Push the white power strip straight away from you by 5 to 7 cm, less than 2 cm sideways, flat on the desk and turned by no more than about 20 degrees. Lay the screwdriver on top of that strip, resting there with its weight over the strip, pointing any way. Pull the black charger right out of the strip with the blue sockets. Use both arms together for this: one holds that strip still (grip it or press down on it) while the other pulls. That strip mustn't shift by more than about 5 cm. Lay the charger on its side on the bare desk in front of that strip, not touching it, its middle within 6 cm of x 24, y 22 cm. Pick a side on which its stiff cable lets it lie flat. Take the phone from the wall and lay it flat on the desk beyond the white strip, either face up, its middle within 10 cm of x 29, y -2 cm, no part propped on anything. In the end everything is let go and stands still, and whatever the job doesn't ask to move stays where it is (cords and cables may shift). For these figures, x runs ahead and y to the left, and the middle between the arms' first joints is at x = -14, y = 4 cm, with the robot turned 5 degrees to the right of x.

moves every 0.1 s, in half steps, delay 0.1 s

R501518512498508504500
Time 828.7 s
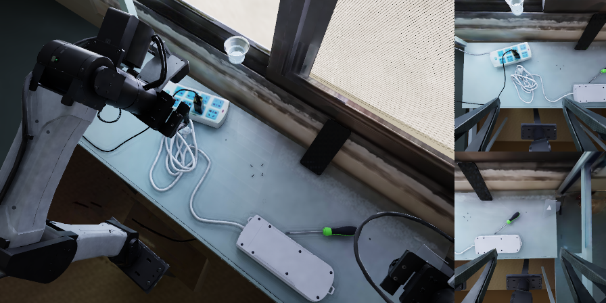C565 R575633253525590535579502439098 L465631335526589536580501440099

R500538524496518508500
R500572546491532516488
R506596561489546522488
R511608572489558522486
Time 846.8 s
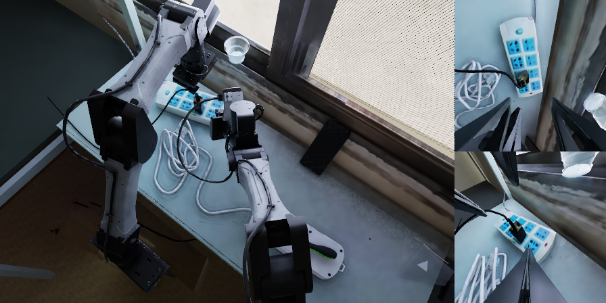C565 R488680367460545580592524532000 L475666380500598519550483585064

R490498510507494503500 L489508495496498505500
R493498505506496501500 L489508495496498505500
R497496502 L489508495495498503500
R497494502 L491508494495498503500
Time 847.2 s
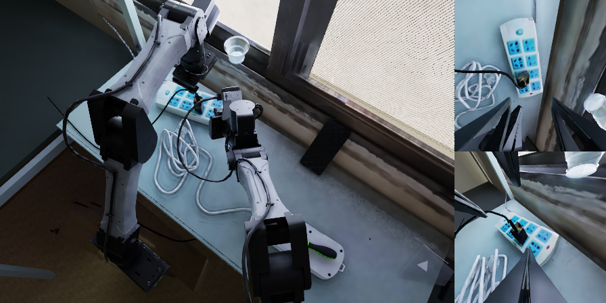C565 R487680368458543580591524535000 L475666380499598519550484585064

R498496501 L494508495
L496508498
L498508497
L498508497
L498506497
L498506497
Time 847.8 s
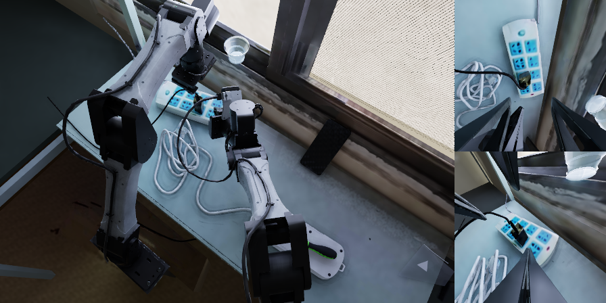C565 R486680368458542580591524535000 L474666380498598519549485586064

L498506497
L499506498
L499506498
R499504498 L499506498
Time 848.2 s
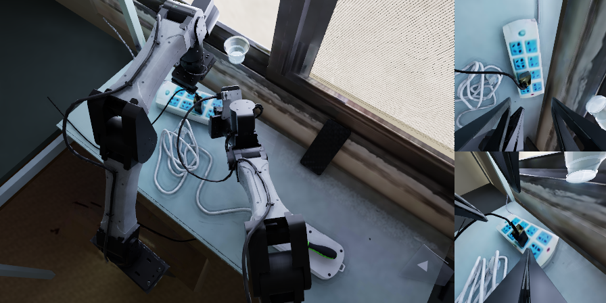C565 R486679368458541581590523536000 L474667380498598518549485586064

R499504498 L499504498
R499504498 L499504498
R500504500 L499504498
R499504498 L499504498
R500504500 L499504498
R499504498 L499504498
R500504500 L499504498
R500504500 L499504498
R499504498
R500504500
R500504500
R490522517498500501490 L498526497492502503500
R481538535 L497550495486506507500
R476550546 L495572493481506508500
R477554540 L494580492481506508500
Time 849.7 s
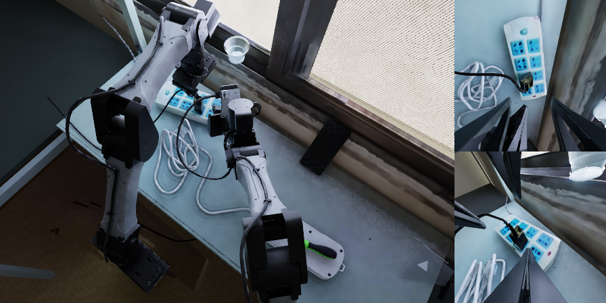C565 R485682372457541581590523536000 L474671379496599514550490586064

R487546526 L497570495486506505500
R497536517 L500554503496506501500
R502530510 L504546509
R506528508 L505546511502504499500
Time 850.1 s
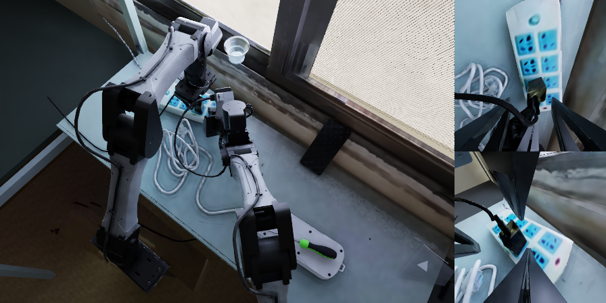C565 R481691375456542579590524537000 L472683377492600504551501586064

R505518507 L506540513
R505508507 L507540514503504498500
R506508505 L507530510
R505508504 L507516510
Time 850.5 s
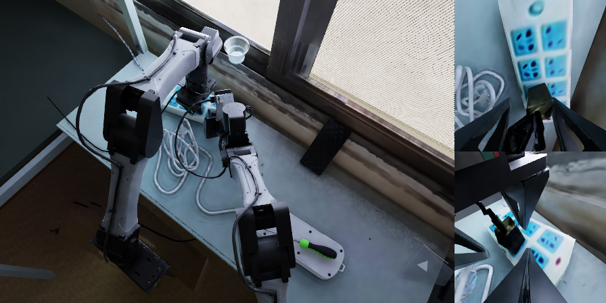C565 R481693376456541580590523538000 L473690377491600503551502586064

R505508504 L506504508503504498460
R505508504 L505500507503504498460
R505508504 L503500505502504499460
R505508504 L500502497497502500468
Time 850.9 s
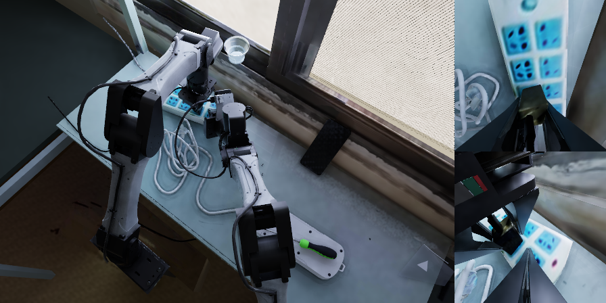C565 R481693376456541580590523538000 L473691379492600505552500585034

R505508504 L500502497499502498468
R505508504 L500502497499502498468
R509556484481504497500 L500496497
R513606462463504492500 L500490497
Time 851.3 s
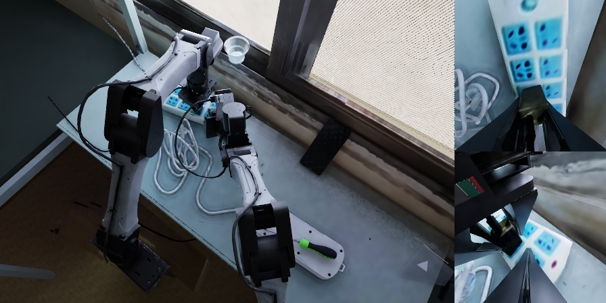C565 R481693376456541580590523537000 L473691379492600505552500585034

R519666433443504488500 L502482499
R526726404424506485500 L502474503503502498490
R533776370404506481500 L504452509509502496490
R542830332386508477500 L504432517517502493490
R540826333386506477500 L504408524524502493490
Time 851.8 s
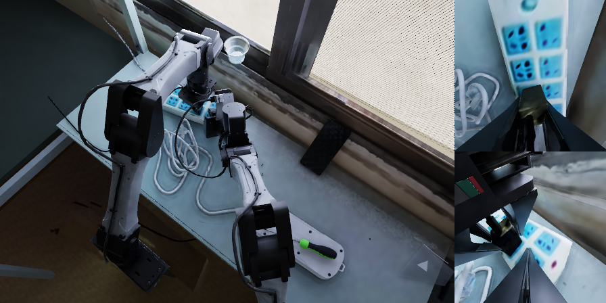C565 R481693376456541580590523537000 L473691379492600505552500585034

R540824333386506477500 L506382530532502490490
R540822333386506477500 L505358535539502490490
R540822333389506477500 L506334540547502487490
R540822333389506477500 L505316543551500486490
R540820333389506477500 L505298545557500484490
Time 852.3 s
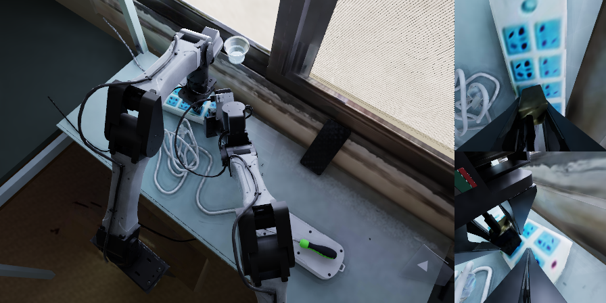C565 R481693376456541580590524537000 L473688379492599507552499585033

R539816336389506477500 L504328541551500486490
R541818335389506477500 L501400519530502491490
R530748379415506483500 L500476507509502499490
R521676425442504490500 L501514502498502501490
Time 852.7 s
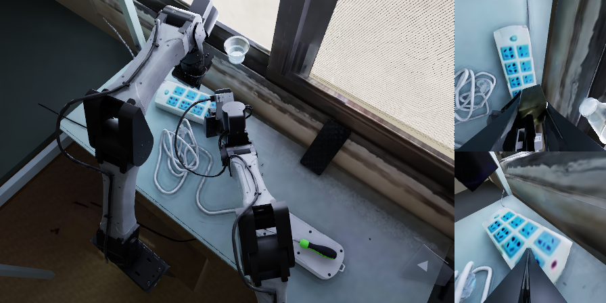C565 R481693376456542580590524537000 L474667384498596527551478583033

R514604456464504494500 L502528499494502502490
R507538485486502498500 L500540497490502502490
R504498495497502500500 L502528499493502500490
R501462504507502503500 L503512500
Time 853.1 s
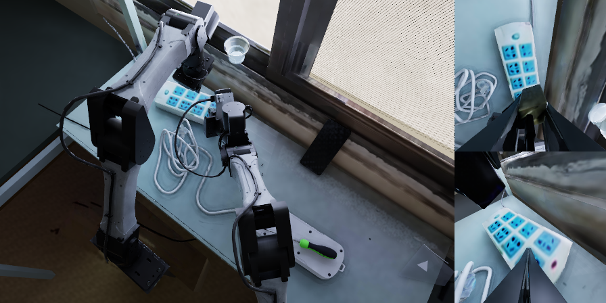C565 R481693376456541580590524537000 L473672383496597523551482584033

R502464506507502503500 L504496502
R502466503506502501500 L505492504
R501466504506500501500 L505492504
R501466504506500501500 L505492504
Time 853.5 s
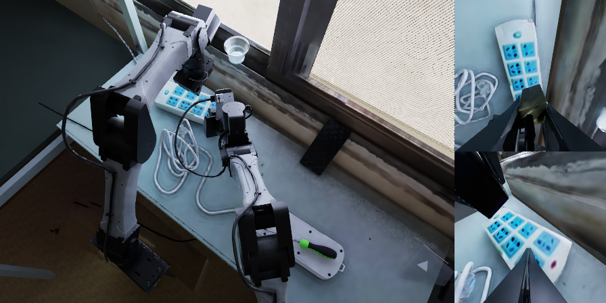C565 R482693376457541580590524537000 L473674383495598521551484584033

R501466504506500501500 L506490505
R501468504506500501500 L506490505
R502468503506500501500 L506490505
R502470503 L506490505
R502470503 L506490505
R502470503 L506490505
R502470503 L506490505
R502470503 L506490505
R502470503 L505490504
R502470503 L504490502
R502472503 L502490503
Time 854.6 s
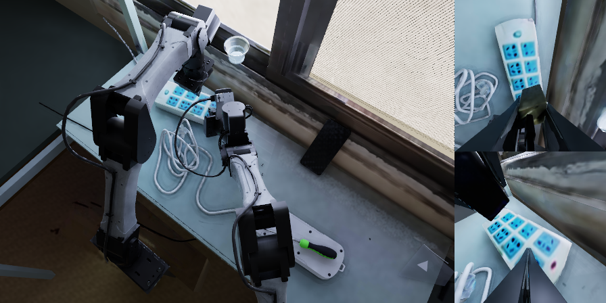C565 R482693377457541580590524537000 L473674383496598521551484584032

R501472502 L504490502
R501474502 L504490502
R501474502 L504490502
R501474502 L504490502
R501474502 L504490502
R501474502 L502490503
R501476502 L501490502
R501478502 L501490502
R501488502 L501490502
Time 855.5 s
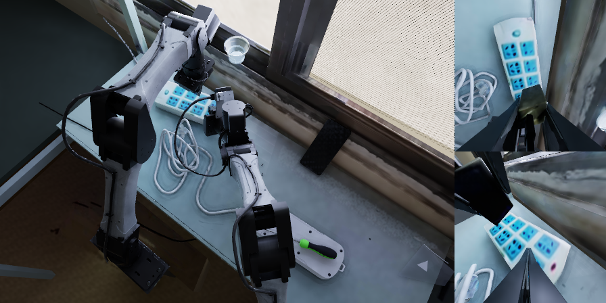C565 R481691377457540581590523537000 L474674383496598521551484584032

L501490502
L501490502
L501490502
R510470483 L501490502
R519438465497500500500 L501490502
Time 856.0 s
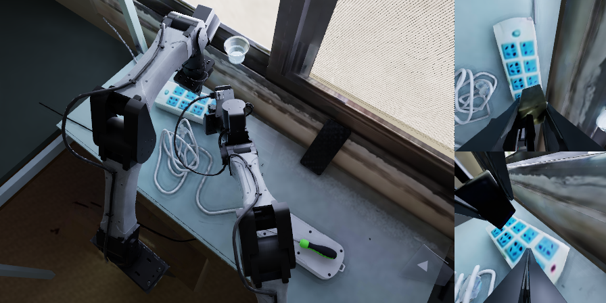C565 R481689377456539581590523537000 L474674383496598521552483584032

R538408435492504499500 L501490502
R549388417489506498500 L500492500
R573412398483514497514 L501492502
R593452389476522497510 L501492502
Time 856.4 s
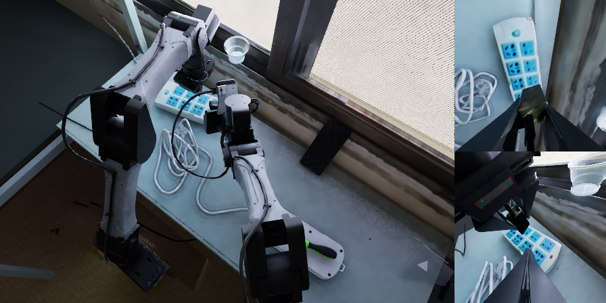C565 R484670367457539582590523536001 L474674383496598521552483584032

R604498379466528497516 L507496483511506509490
R607524377461530496507 L516500464520514518490
R607530374458532495513 L524502440532522529490
R605522371459532497509 L539494434543528534490
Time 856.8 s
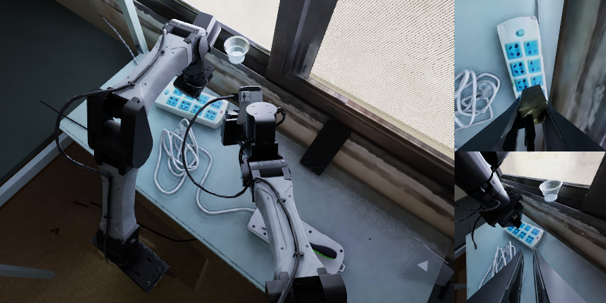C565 R499658349468546583594524523020 L473676378492597523555485582032

R606514368459532497514 L541492440552530537490
R604514366459532497509 L536492450556528539490
R603522365457532498514 L531496454557526540490
R603530360454532498509 L530496452559524542490
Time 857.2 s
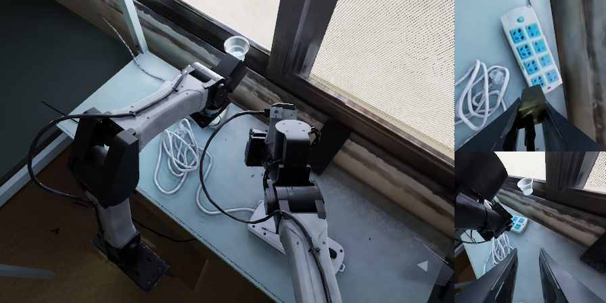C565 R516649331482555582597524505037 L481678363483589542573483566032

R600534357453532499514 L529494451560524541490
R599534355453532499509 L528492449560524541490
R595534353451532500513 L524494454561524538490
R594534352451530500509 L521498456561524538490
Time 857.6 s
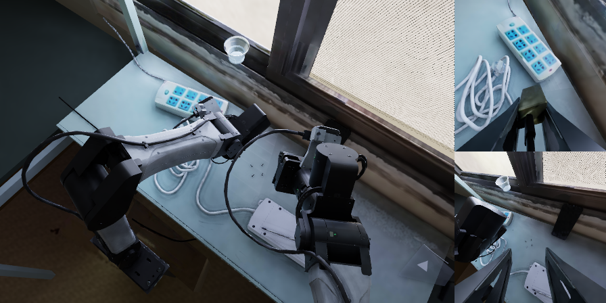C565 R532642311497564577597522486055 L487682350476572565587487547032

R592530353450530501514 L514514471561522538490
R591520354452528502509 L511524485561522538490
R588506356456526499513 L506532501553518531490
R585504356457524501509 L504538509543512526490
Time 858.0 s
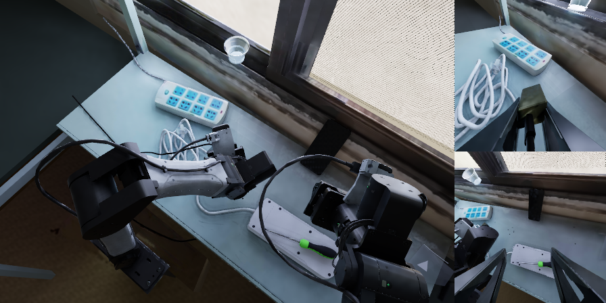C565 R549639291511575566592518465072 L490688343478551583596495528032

R582502355455522502514 L505530514532506514490
R579504355456522504510 L509524513526504506490
R571506360456520506512 L504524509519500503490
R564510368457516508508 L500530503515498504490
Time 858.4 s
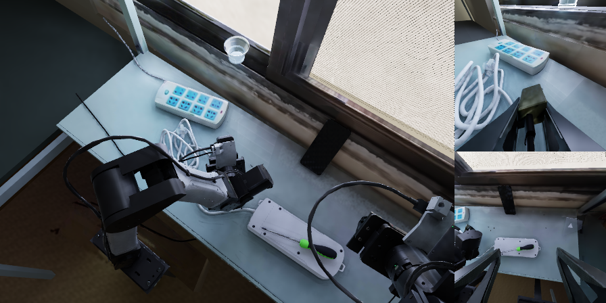C565 R566632270525581553584509447089 L490694344479539590597499523032

R542518400464510511507 L496522501511498505490
R525530431468502513500 L492512499509498506490
R505542465473496517500 L491504497508498504524
R499540484479494515500 L491504497508496504524
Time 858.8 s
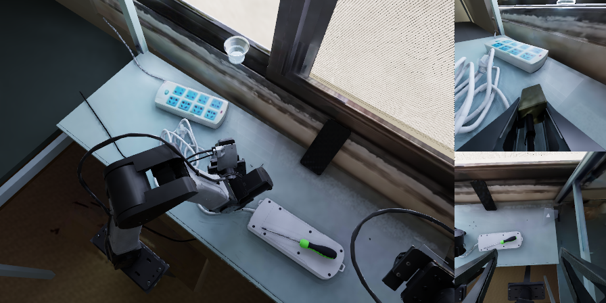C565 R575628255531585542578502438097 L491697345480537591597498522033

R499536491483496514500 L488504496507496507521
R500534493486498512500 L487506495506496508500
R501532494488498511500 L489508495505498507500
R502532496488500511500 L489508495505498507500
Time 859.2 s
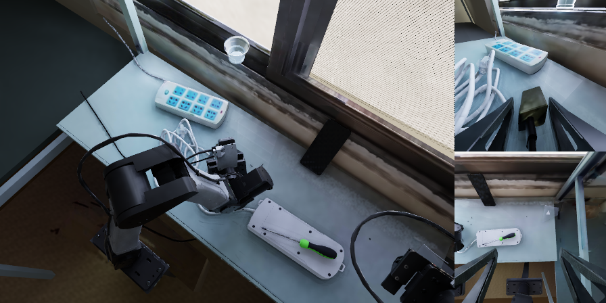C565 R574629254530587540580501439097 L491696345480536591597497523055

R502532496489500512500 L493504473499498506500
R502532496489500512500 L499500450495498506500
R502532496489500512500 L505492426486498505500
R502532496489500512500 L509480418482498498500
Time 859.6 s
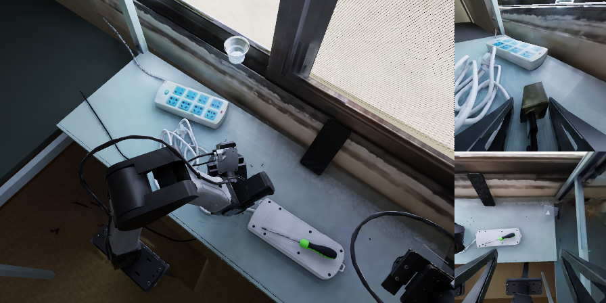C565 R574629254530587540579500439097 L492697341480538590598499522055

R502532496489500512500 L501468414471498496500
R500528497491498511500 L492466408462500497500
R499522498491498508500 L491436424467514501500
R494512499496498505500 L492408440477526506500
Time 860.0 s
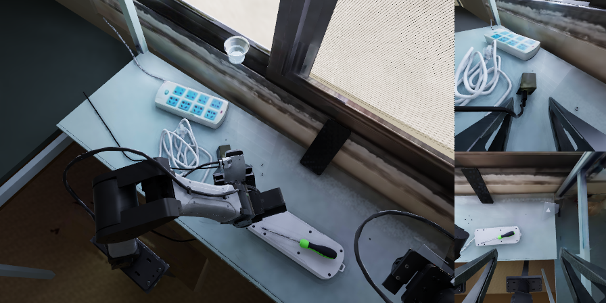C565 R575632253527589537579501439097 L498691329486550585598496518055

R494508499 L539420468490542510513
R494506499 L589446487498556514513
R494506499 L639490501503566515517
R496506501 L668512507505570511510
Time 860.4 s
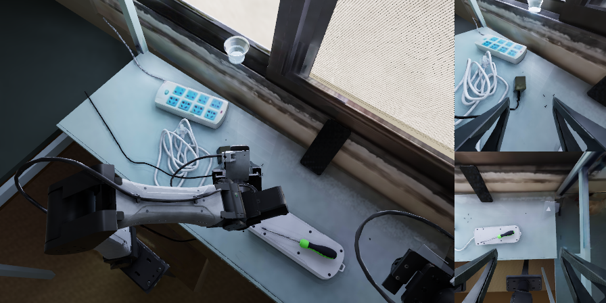C565 R575632253526590536579501439097 L504677325503555583600495500070

R494506499 L691520511507572507515
R494506499 L702514513508572501510
R496506501 L697506514509570496513
R494506499 L687500516510566493509
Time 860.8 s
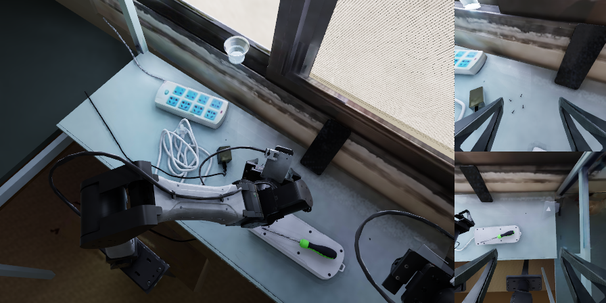C565 R575632253526590536579501439097 L530681326528556578594500466089

R496506501 L647500512508554494508
R496506501 L614500506508544494500
R494506499 L569500501507528495500
R496506501 L542502497505518497500
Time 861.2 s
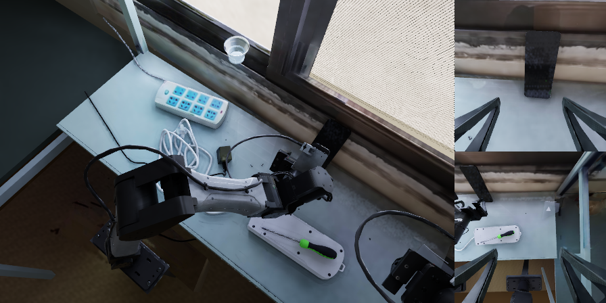C565 R575632253526590536579501439097 L550682328547554570583500444098

R496506501 L526502499502508496500
R494506499 L520504501502504496500
R494506499 L518504502
R494506499 L516506501
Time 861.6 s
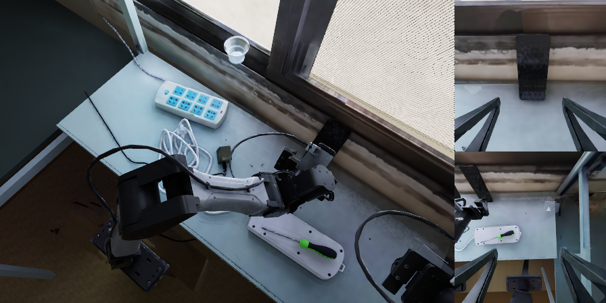C565 R575632253526590536579501439097 L552681328550553568580501440098

R494506499 L516508501
R494506499 L516508501
R496506501 L516508501
R496506501 L516508501
R496504501 L516508501
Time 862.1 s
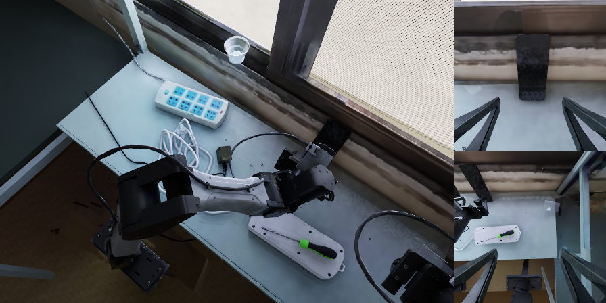C565 R575633253526590536579501439097 L552681328550553568580501440098

R496504501 L513506501
R497504500 L508502501
R498502501 L506496501
L504494499
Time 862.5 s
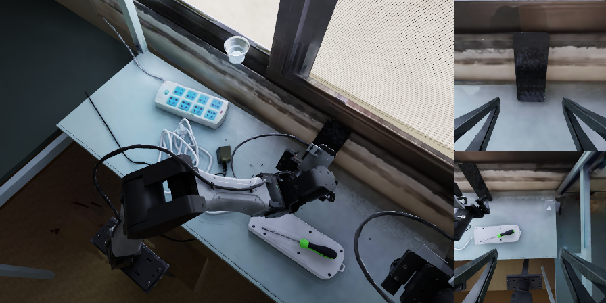C565 R575633253525590535579501439097 L553683328551552568580501440098

L503496500
hold
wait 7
L510514515502502499500
L519528531502506499500
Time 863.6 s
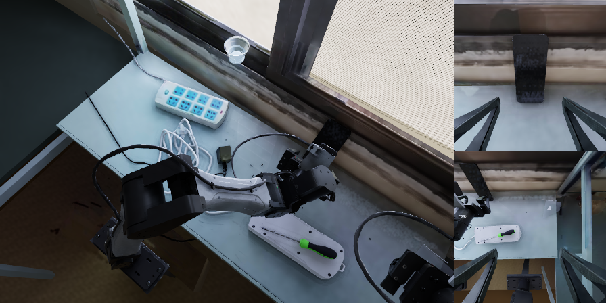C565 R575633253525590536580502440097 L554682328552552568580500440098

L526540541503506498500
L524544542502506499500
L527534535503506498500
L529522528502504496500
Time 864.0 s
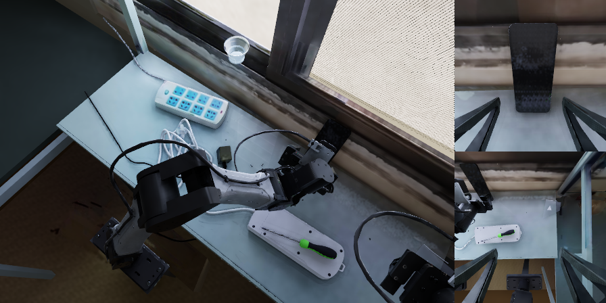C565 R575633253525590536580502440097 L557689335552552568579501438098

L530516525
L526518523
L514516517
L504512509
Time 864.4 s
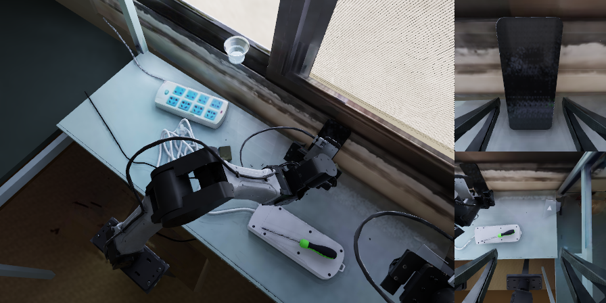C565 R575633253525590536580502440097 L562692339554550567578500437098

L500506503500502500494
L500504500500502500494
L500504500500500500488
L498506501500500500488
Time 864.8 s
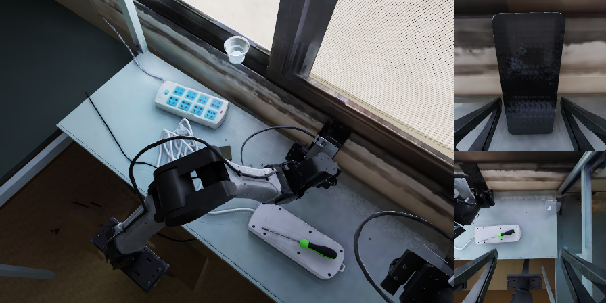C565 R575633253525590536580502440097 L562693339555550567578500437091

L497506502500500500488
L497506502498500501488
L496506501498500501488
L496508501498500501488
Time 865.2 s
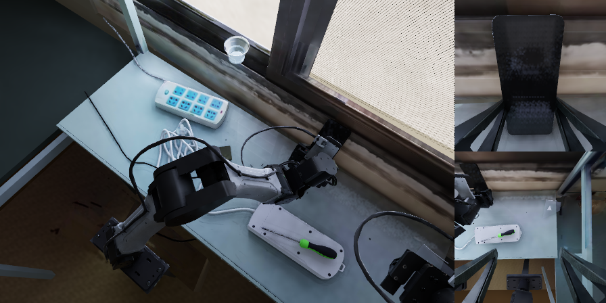C565 R575633253525590536580502440097 L562692339555549567577499437073

L496508501498500501488
L496508501498500501494
L496508501498500501494
L486476488498500501494
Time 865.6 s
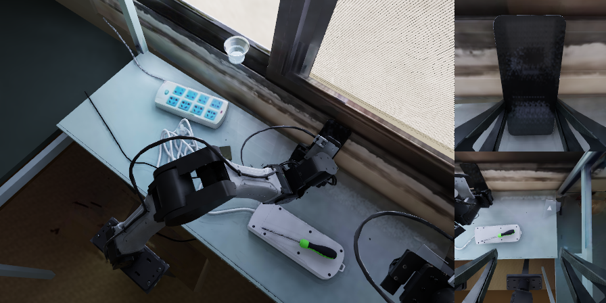C565 R575633253525590536580502440097 L562692339555550567577499437071

L476444476498500501504
L460430457488498511500
L452416441477498519500
L459432441466496524500
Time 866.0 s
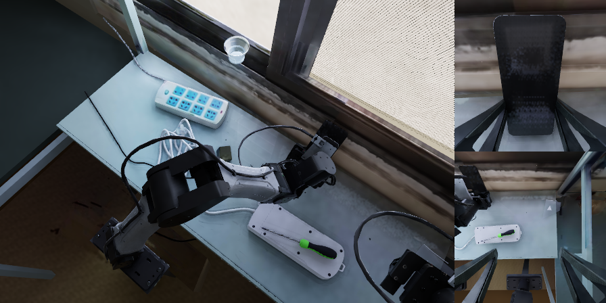C565 R575633253525590536580502440097 L558691337551556565578502437071

L466454441458496527500
L467486445451496531500
L456514443447496539500
L451532439445496543500
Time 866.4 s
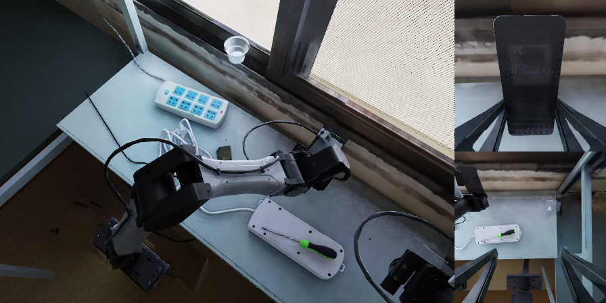C565 R575633253525590536580502440097 L555685330543573553578500437071

L449548438445496548500
L442558438443496552500
L436556440442496553500
L440538449450494544500
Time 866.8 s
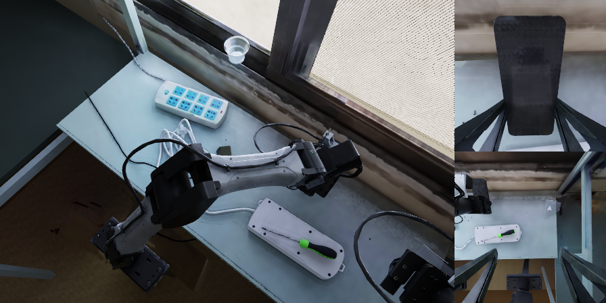C565 R575633253525590536580502440097 L553691322527591531577499437071

L443524457460494537500
L453508467475496527500
L464500476484496519500
L473494485491496511500
